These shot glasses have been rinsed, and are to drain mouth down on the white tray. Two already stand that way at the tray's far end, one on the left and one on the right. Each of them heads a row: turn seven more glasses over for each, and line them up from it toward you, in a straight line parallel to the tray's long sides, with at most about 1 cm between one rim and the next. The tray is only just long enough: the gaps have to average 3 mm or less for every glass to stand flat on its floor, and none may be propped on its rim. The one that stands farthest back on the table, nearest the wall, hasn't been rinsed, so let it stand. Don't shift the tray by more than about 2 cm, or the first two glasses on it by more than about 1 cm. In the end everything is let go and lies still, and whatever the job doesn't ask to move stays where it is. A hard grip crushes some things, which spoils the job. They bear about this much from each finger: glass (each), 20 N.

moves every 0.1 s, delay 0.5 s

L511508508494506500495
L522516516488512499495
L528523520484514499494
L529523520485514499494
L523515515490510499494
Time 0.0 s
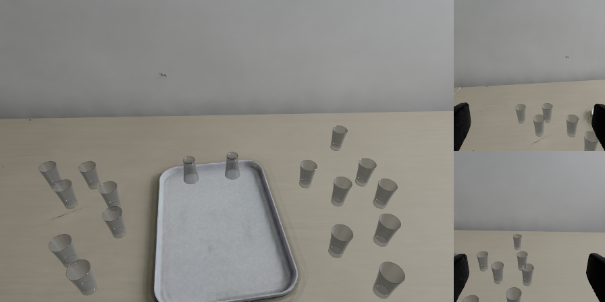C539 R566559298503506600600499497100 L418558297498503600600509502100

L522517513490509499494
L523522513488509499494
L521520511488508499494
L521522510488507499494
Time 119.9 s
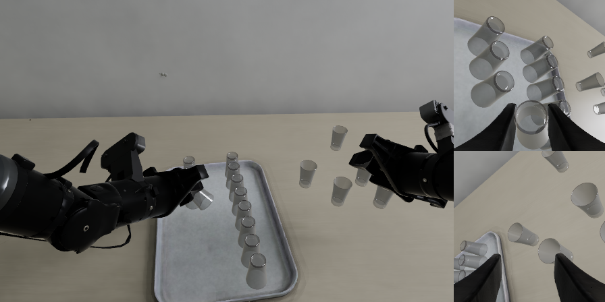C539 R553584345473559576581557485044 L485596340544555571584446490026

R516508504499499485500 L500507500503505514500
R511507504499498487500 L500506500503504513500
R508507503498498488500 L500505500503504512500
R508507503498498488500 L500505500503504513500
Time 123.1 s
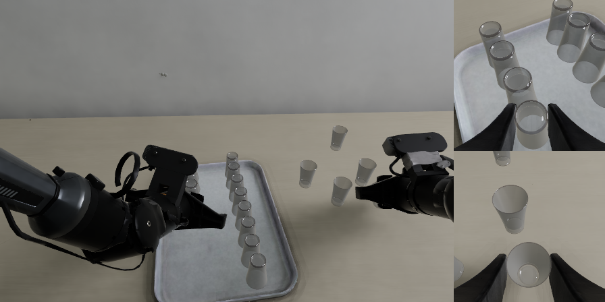C539 R567607350503567574600500495033 L482607343521561577595508468026

R492469499502504507500 L500501499500500500516
R492468498502504508500 L499501499500500500509
R484469495501503509500 L498496497499500496500
R477471493500502511500 L498491496498499493500
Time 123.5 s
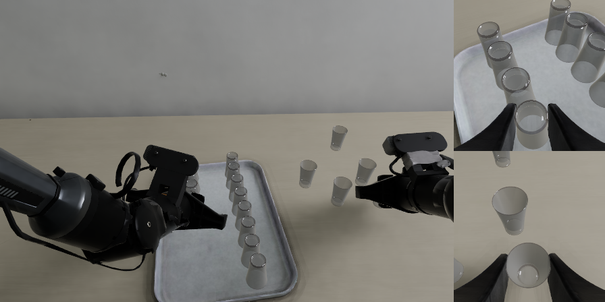C539 R567606351503567574600500495032 L483607342521560577594508467026

R473472492499501511500 L498487496497499491500
R469474491499501512500 L499481495496498488500
R465476490498500513500 L497479494496498486500
R465478490498500513500 L497480493496497486500
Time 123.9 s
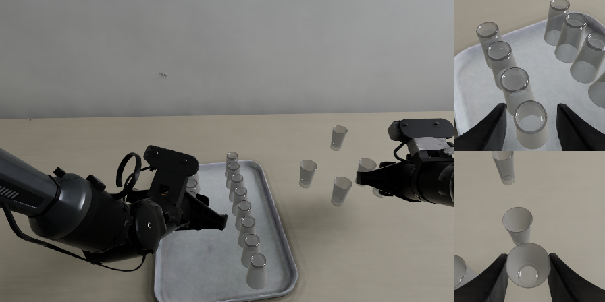C539 R565597351502565576599507492032 L483607342522561576594507467041

R464481489497501514500 L496480493495497486511
R462483489497501514500 L496479493494496485511
R466485490497501513500 L496481494494496486505
R465486490497502515500 L495481494494495485500
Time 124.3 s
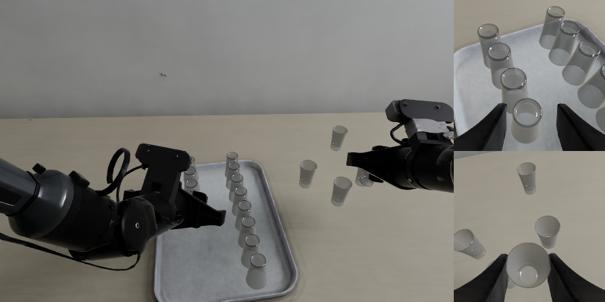C539 R555588349494565576598520491032 L483602340528560575595495469041

R462487489496503517500 L494480493494494484500
R469490491497502514500 L495484495495495487500
R468490491497502515500 L495483496495494485500
R465490490497503518500 L494481496494493483500
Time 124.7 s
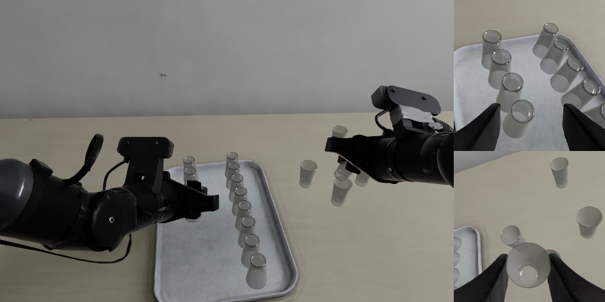C539 R542582346485565574594533490032 L483596338534558574594478473051

R462490490497503520500 L496480497493491480500
R461489491498502521500 L498480498493491479500
R463491493499502521500 L502484499493492478500
R465494493498502521500 L504487499493493478500
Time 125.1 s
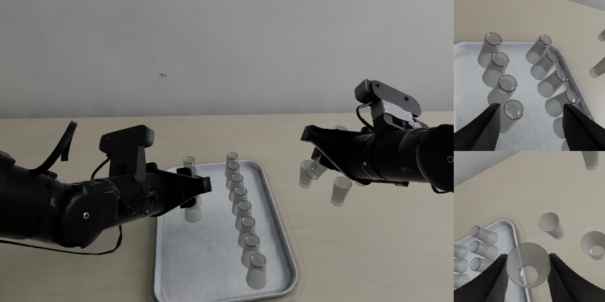C539 R532579344477564573587548486032 L483590336539556573590462480051

R468498493498501520500 L508489501494493477500
R470501492497501520500 L510489502495494477500
R473504491497501520500 L511491503495494477500
R475505491496501520500 L511496503493494477500
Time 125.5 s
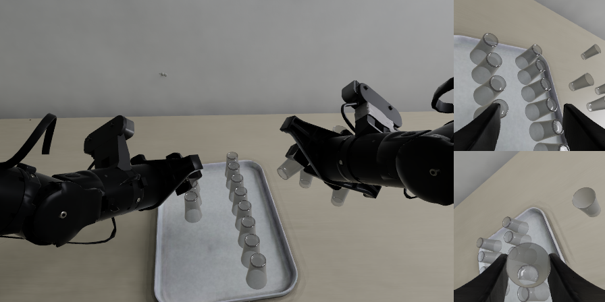C539 R519574342465559573572566481032 L483585335545552573581441493051

R477505492496501520500 L510498503493494477500
R478504493497501521500 L510499503493494477500
R479505493497501521500 L509498503493494477500
R482505494497501519500 L507498503493495478500
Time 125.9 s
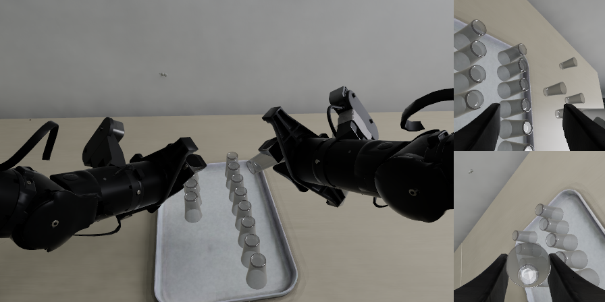C539 R510572341454550573554581478032 L488581335552545573563422503051

R489504495497501514500 L505498501496496484500
R491503496497501512500 L505498500496497486500
R492504496497501511500 L504499501497497487500
R492505496497501512500 L504499501496497487500
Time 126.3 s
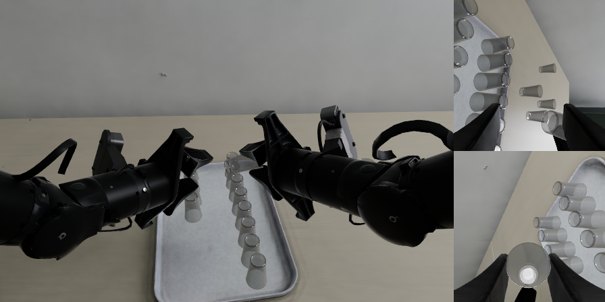C539 R503572340445540573533591475032 L491580336557537573540410515051

R495505496497501509500 L502499501498497491500
R496504496497501509500 L502498501498497491495
R495504497497501509500 L502499501497497489495
R494505497497501510500 L502499502496496488494
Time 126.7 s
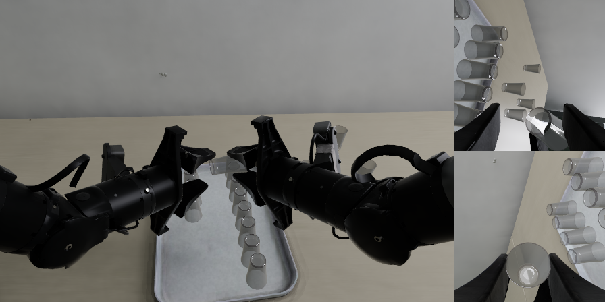C539 R499572339440533573518595473032 L494580336560531574522405522051

R496505497498501507500 L500499502497497491494
R499503497499500504500 L499499502499497496494
R501503497 L498499502500498498494
R501503496 L498500502
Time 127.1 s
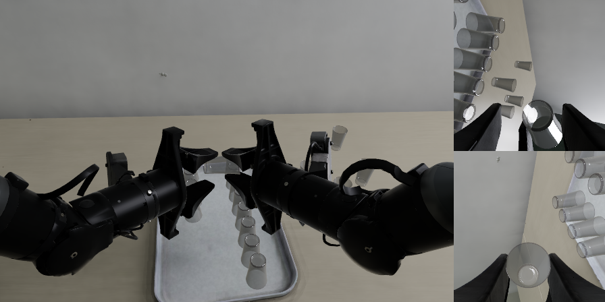C539 R497573339437527573507595471032 L495579336562526574511404525047

R501503496 L497500502
R501503497 L497501502
R501503497 L497501501
R500501498 L498500501
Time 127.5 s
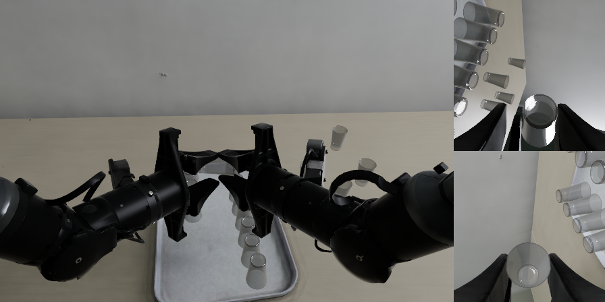C539 R496573339436523573501596470032 L496579336563523574503404527039

hold
hold
hold
hold
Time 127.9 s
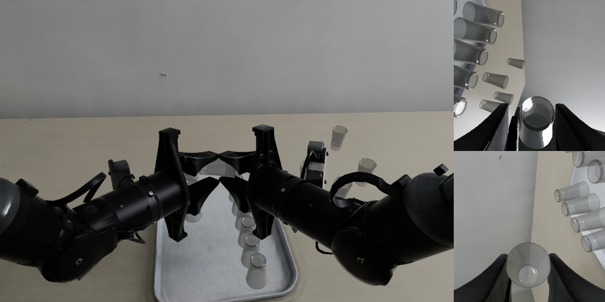C539 R496574339436524573501595470032 L496579336562523575503404528038

L499498501500500501495
L499497501500500501495
L499498501500500501494
L499498501500500501494
L499498500500500500494
L500498500500500500494
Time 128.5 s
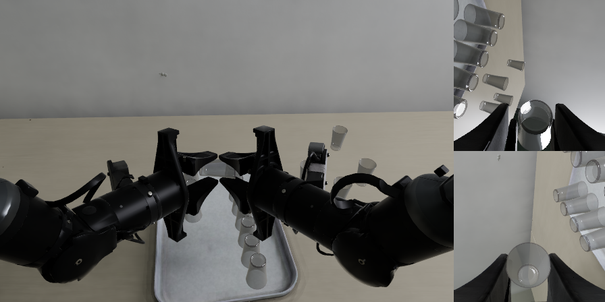C539 R497574339436524573501595469032 L496579336562523575503404528035

L500498500500500500495
hold
R510497502502498496514 L493497500502500505500
R520496504503496492513 L487496499504501509500
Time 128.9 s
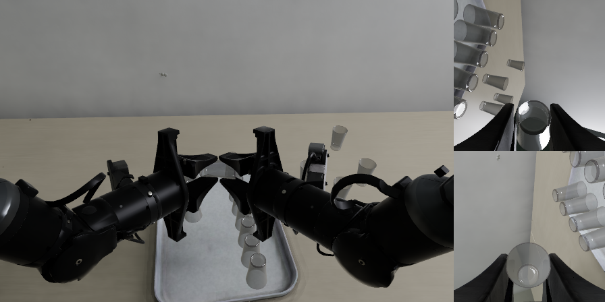C539 R497574339436524573501595469032 L496579336562523575503404527027

R532497510505495487507 L481496496505501514507
R538499513506495484500 L478498494506502516500
R528501509504497487500 L485500494504502512500
R527503511505496485500 L490506491504504514500
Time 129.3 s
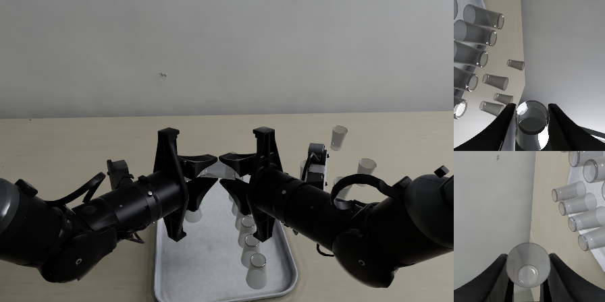C539 R497574339436524573501595469038 L495578336562524575504404527026

R529503515507495482500 L493511488504506518500
R533503520509494479500 L496516487505508522500
R532503521510493477500 L499520489506508524500
R529504521510492476500 L502521492506509524500
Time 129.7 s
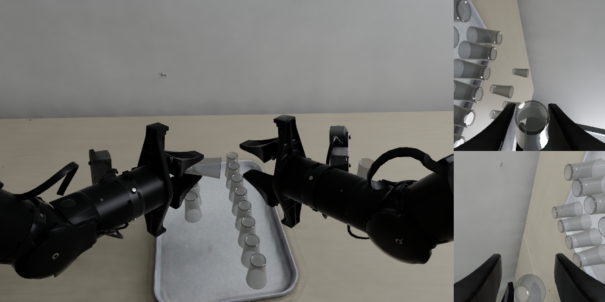C539 R507572342436529571515596474044 L489577335558528576518404521026

R528505521510492476500 L503522493506509524500
R526507520510492476500 L503522496506507524500
R525510520510492476500 L504522499506507523500
R523513519509493476500 L504521502506506523500
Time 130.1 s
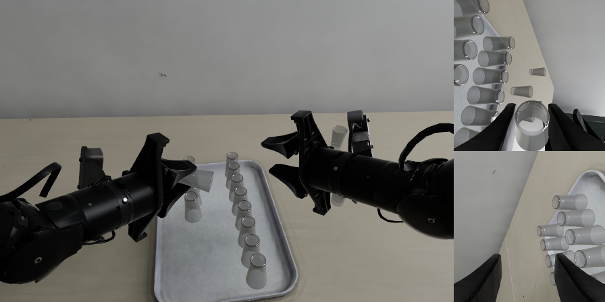C539 R515575346438537569534592482044 L486581332557536574539409514026

R522514518509493476500 L504520502506506523500
R521514517509493476500 L503519502506506523500
R520514517509493476500 L503518503507506523500
R519514516509494476500 L502516503507506522500
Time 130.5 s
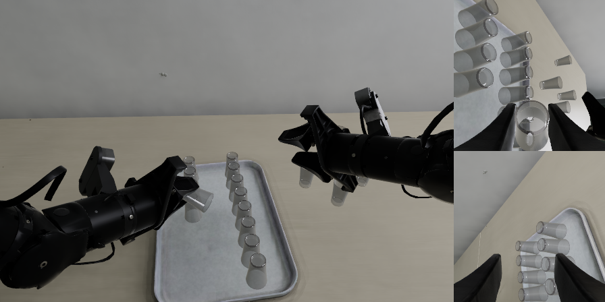C539 R522576352441544568557582496044 L486588330553545572563422503026

R518514515509494476500 L502515503507506522500
R516514513509494476500 L502515502506506522500
R515514512508494476500 L502514502506506523500
R513514510508493475500 L502513502506507523500
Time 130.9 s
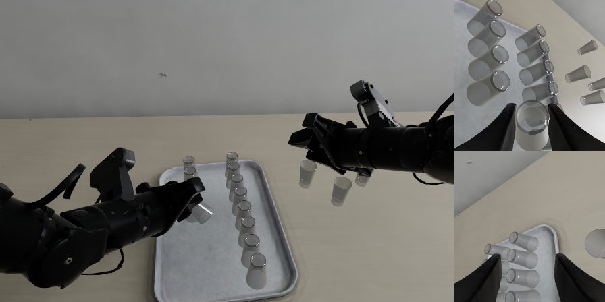C539 R527581356447551567575566509044 L486594331545552573580441492026

R511513509507494477500 L501512502506506521500
R507509507505496484500 L502510501504505515500
R505508506504496486500 L502508501504504514500
R505508506504496485500 L502507502504504514500
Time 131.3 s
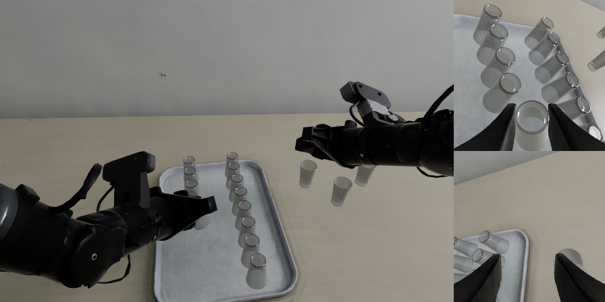C539 R532587358455557568587543521044 L485599332537556574591464481026

R505508506503496486500 L502506502504504513500
R505509505503495485500 L501506503505504514500
R504509504503494483500 L502506503505504516500
R503507503502496487500 L502504503505503512500
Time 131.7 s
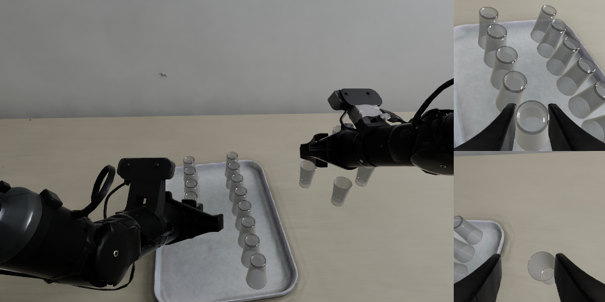C539 R534591359462562569592524530044 L484602332531559575595484474026

R503504503501498493500 L501502503503501506500
R503502504 L501501503
R503501504 L502500502
R502501503 L502500502
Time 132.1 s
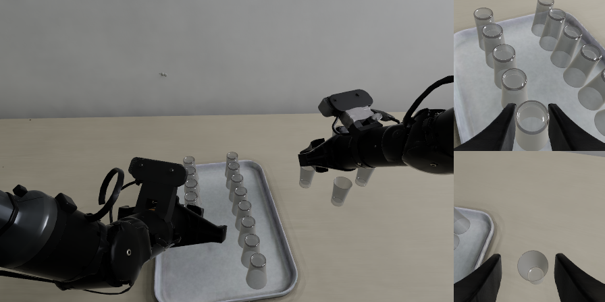C539 R535595360467565569592507538044 L484604332525560576595501468026

R503501503 L502500502
R502501502 L502500502
R502501501 L502500501
R501500501
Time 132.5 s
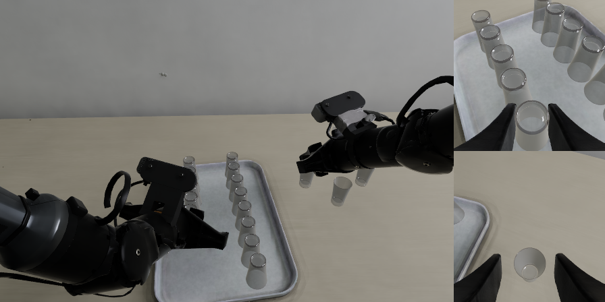C539 R535596360469566568592502540044 L483604332523560576594507466026

hold
hold
hold
hold
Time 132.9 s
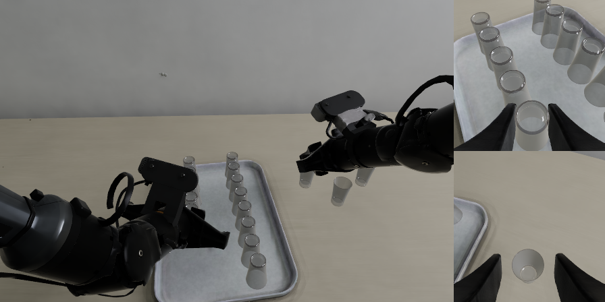C539 R535596360469566568592502540044 L484604333523559577594507466026

R498511503 L499504502501500499500
R496521506 L499508503501500498500
R495524507501500500495 L499508503
R495520508502500501495 L499507503501501498500
R494512507502499501494 L498505502
R495506506 L497503501
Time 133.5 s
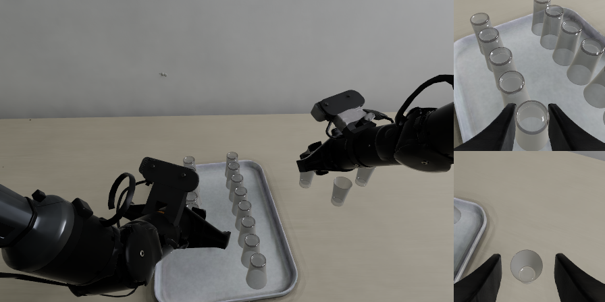C539 R535597360470567568592501540044 L484604333523559577594507467026

R496501504502499501494 L496503500
R496498503502499501494 L495503499
R497497502502500502494 L495503499
R497497502502500502495 L495503499
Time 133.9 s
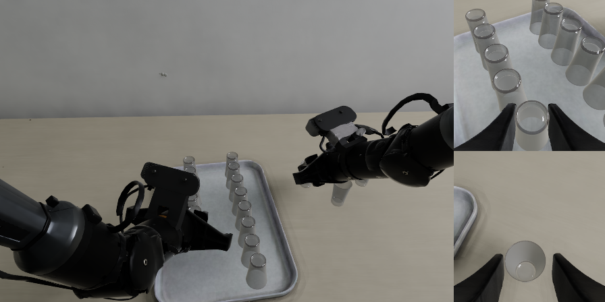C539 R535606362471568568592500539039 L485606334525557578594504467026

R497497502 L497502500
R497497501 L498501500
R497485499501503505507 L499500500500500500516
R497473497500506508500 L499500500500500500516
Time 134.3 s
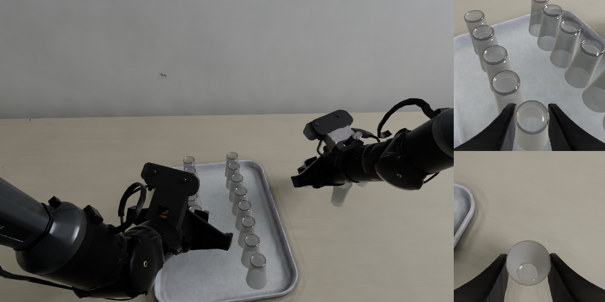C539 R535607363471568568592500540033 L485607334525557578594504467026

R493462492500507512500 L499494497498499496509
R490459486500507513500 L499488495497499492500
R490469485499505510500 L499487494497499491500
R486473480497505512500 L500480492496499487500
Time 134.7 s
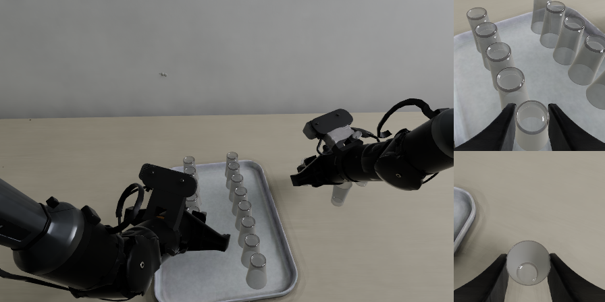C539 R534606363470566568592500540032 L484607334525558578594505466033

R483473476495506515500 L500475490494498484500
R478475472493506518500 L498471490493497481511
R477478472492506519500 L498471490493496480511
R477484472491506520500 L497473493492495479505
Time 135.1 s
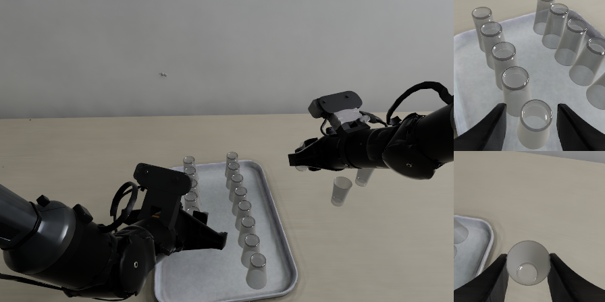C539 R530592362466560572594513532032 L483605333527557578595499468041

R477487473490506520500 L496474495492494479500
R477489475490505520500 L496476498492493479500
R477490477490505521500 L496478500492493479500
R478491479490505521500 L498480504493493479500
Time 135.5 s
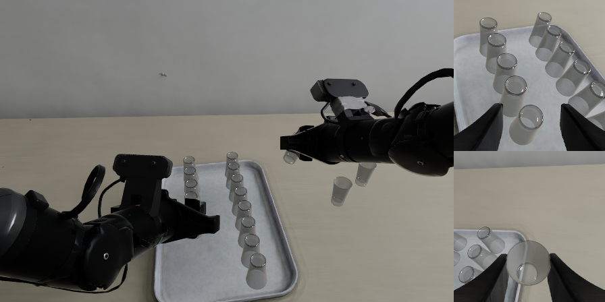C539 R523582355460557572591532525032 L483596331535555576594479473051

R479493480490506521500 L500483506493493479500
R481494483490506521500 L504486507493493479500
R482495484490506521500 L507487508493493479500
R483495486491506521500 L512487509494494478500
